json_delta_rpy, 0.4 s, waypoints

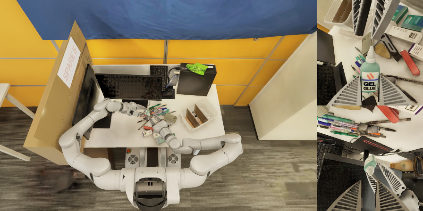R 491 -1 208, 81 47 -34, -53 85 -9, 28. L 559 54 156, 22 -64 -73, -72 40 -57, 35. Camera -130 -25 1473, 49 -2 -87, -3 -100 1

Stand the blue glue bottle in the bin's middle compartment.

{"right": {"position": {"x": 10.1, "y": 7.0, "z": -30.4}, "rotation": {"roll": 0.8, "pitch": -2.6, "yaw": -0.6}, "grip": 0.30}, "left": {"position": {"x": 0.1, "y": 0.1, "z": 0.3}, "rotation": {"roll": 0.0, "pitch": 0.1, "yaw": 0.1}, "grip": 0.25}}
